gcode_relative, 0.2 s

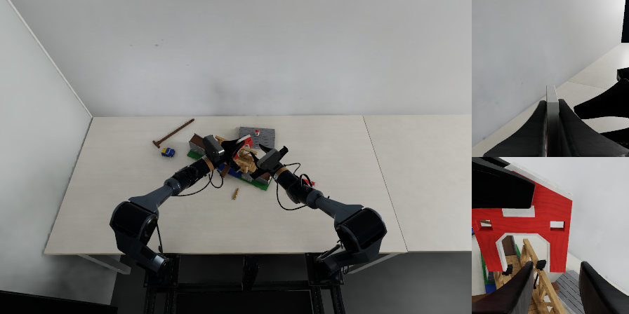R 370 -61 244, 82 55 -16, 57 -78 26, 38. L 374 5 293, 61 -79 1, -79 -61 -8, 8. Camera -170 17 1070, 53 0 -85, -1 -100 -1

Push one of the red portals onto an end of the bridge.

T1 G91 G1 X0.0 Y0.0 Z0.0 A0.0 B0.0 C0.0 S39.4
T2 G91 G1 X0.0 Y0.0 Z0.0 A0.0 B0.0 C0.0 S0.0
